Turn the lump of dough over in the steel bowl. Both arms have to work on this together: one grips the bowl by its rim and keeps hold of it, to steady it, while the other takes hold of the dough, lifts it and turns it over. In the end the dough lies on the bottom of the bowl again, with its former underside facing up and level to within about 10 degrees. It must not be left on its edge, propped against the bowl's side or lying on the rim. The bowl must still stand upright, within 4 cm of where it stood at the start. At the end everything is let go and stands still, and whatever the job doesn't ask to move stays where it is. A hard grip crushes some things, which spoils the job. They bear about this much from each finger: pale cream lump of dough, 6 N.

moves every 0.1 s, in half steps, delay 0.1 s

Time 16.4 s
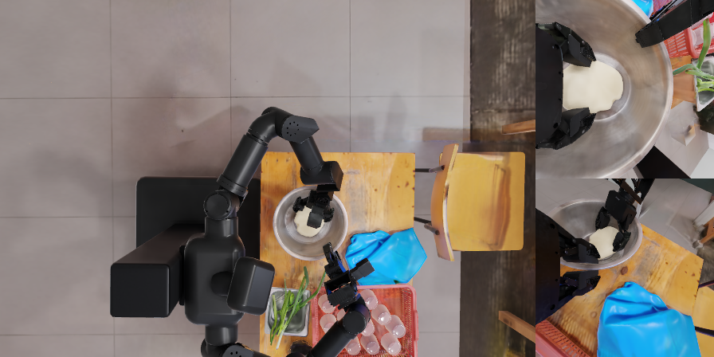C591 R567976172497589546556540428015e534920079 L549996197484586451405500532076e517887281

L495516507516502496500
L495512505510500499500
L492506503
L494504503
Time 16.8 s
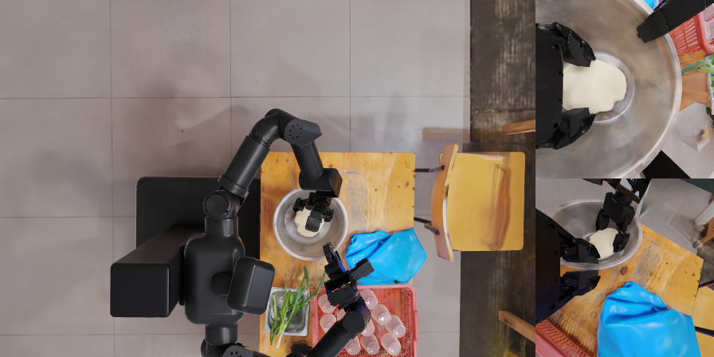C591 R567976172497589546556540428015e534920079 L550998198487590458405501532076e520886279

L494504503
L492504503
L494504503
L494504503
L494504503
L494502503
L496502503
hold
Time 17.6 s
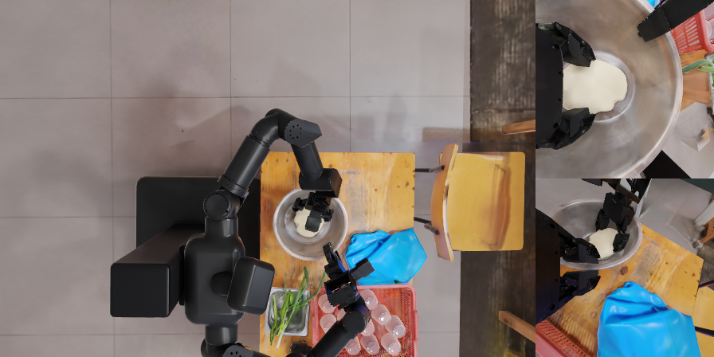C591 R567976172497589546556540428015e534920079 L549998198486590458405500532076e520886279

hold
hold
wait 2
L500500500500500500514
L500500500500500500508
